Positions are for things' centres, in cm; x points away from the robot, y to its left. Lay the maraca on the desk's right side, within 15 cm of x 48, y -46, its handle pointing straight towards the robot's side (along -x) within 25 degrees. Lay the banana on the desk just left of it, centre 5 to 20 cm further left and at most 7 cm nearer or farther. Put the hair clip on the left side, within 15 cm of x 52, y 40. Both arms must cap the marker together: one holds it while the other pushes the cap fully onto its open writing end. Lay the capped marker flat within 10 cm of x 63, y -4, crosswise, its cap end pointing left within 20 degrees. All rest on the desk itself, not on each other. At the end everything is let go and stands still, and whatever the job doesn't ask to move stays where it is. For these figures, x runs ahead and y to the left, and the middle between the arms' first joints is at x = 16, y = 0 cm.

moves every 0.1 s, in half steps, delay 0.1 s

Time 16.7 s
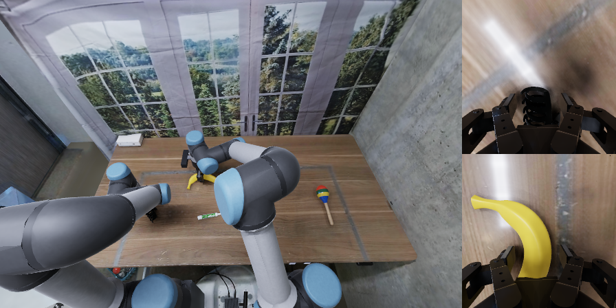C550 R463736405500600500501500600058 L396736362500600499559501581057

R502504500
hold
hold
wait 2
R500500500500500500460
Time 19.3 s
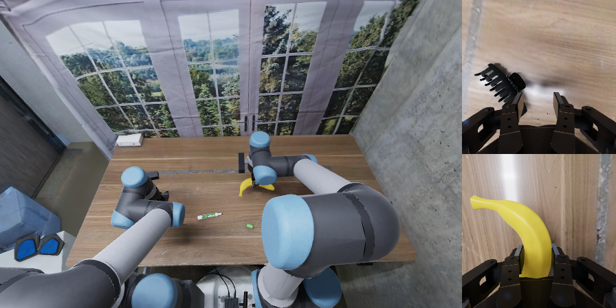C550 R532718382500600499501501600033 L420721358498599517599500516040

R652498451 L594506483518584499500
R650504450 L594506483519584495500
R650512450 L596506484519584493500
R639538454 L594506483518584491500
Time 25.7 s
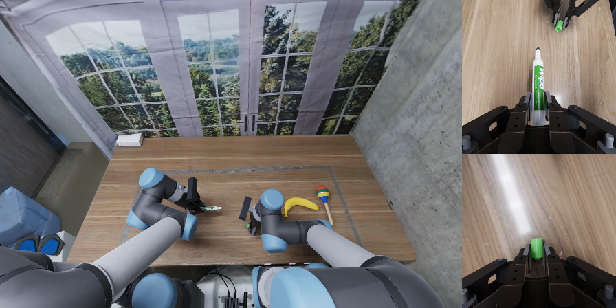C550 R523736337482598505530500595015 L471714348550586502506499400016

R500492502502500500485
R500476502502500500485
R500462502
R503436533500492500490 L506506513
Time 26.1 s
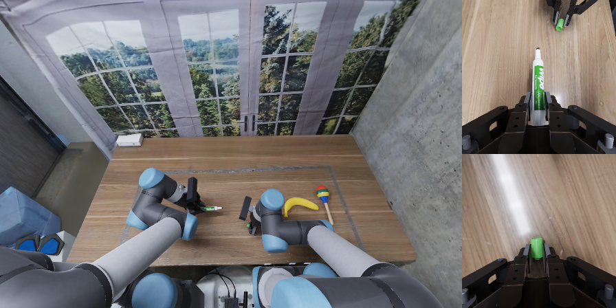C550 R523734337482598506530500595015 L471714348550586502506499400016

R504422561500484500490 L512510526
R506442607500472500490 L529526558
R506472631502464500490 L543536580
R500504642500460500490 L561546595
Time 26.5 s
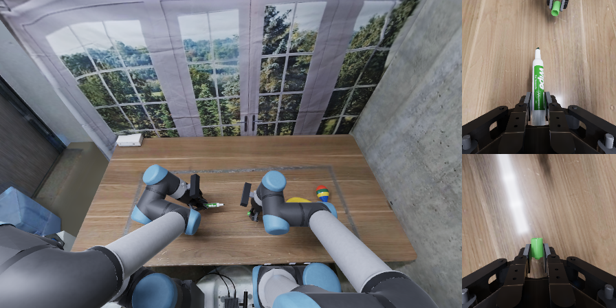C550 R523723349481598503519500598015 L474716355550586503506500400016

R495510637502462500490 L567546594
R481514602500472500490 L561536569
R470512572502480500490 L553526545
R464506531500490500490 L538514516
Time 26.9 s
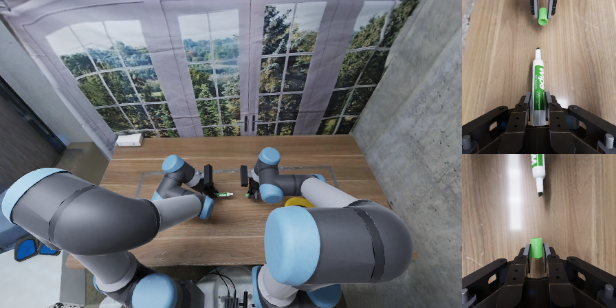C550 R522725371481598499498500600015 L484723371550586503506500400016

R469504513 L531510507
R484500501 L516506499
R494500501 L508506499
L502504498
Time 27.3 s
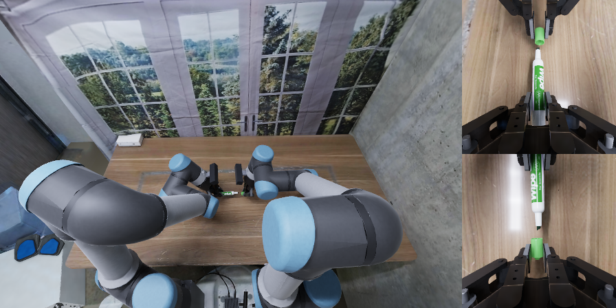C550 R518726374481598499494500600015 L489724372550586503506500400016

L502504498
L500504498
L500504498
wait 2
R491498503
R485496504
R479498503
R480498501
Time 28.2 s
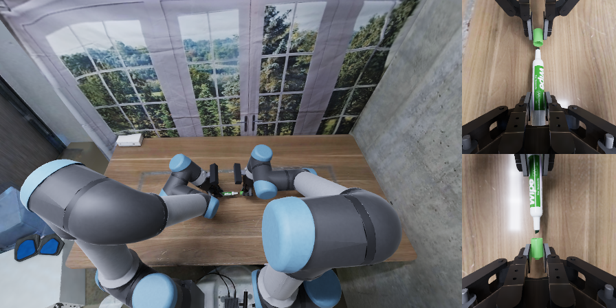C550 R516725374481598499494500600015 L489725372550586502506500400016

R480500501
R480500501
R480500501
R478500500
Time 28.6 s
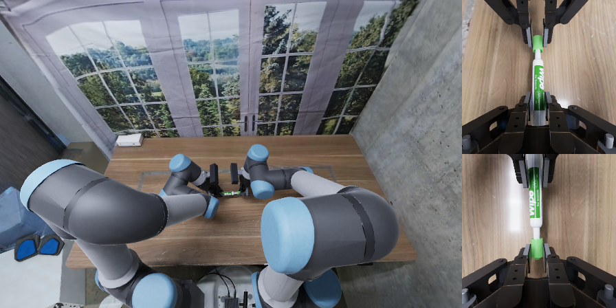C550 R512725374481598499494500600015 L489725372550586502506500400016

R480500501
R480500501
R488500500
R492500501
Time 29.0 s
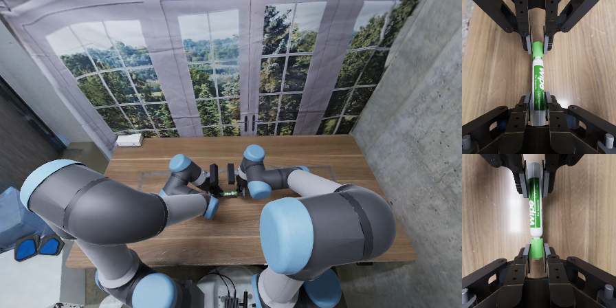C550 R509725374481598499494500600015 L489725372550587502506500400016

R494498501 L504498501
R494498501 L504498501
R494498501 L504498501
R494498501 L504498501
R494498501 L504496501
R494498501 L504496501
R494498501 L504496501
R494498501 L504496501
R494498501 L504496501
R494498501 L504496501
R494498501 L504496501
R494498501502500500525 L504496501
R496498501502500500525 L504496501
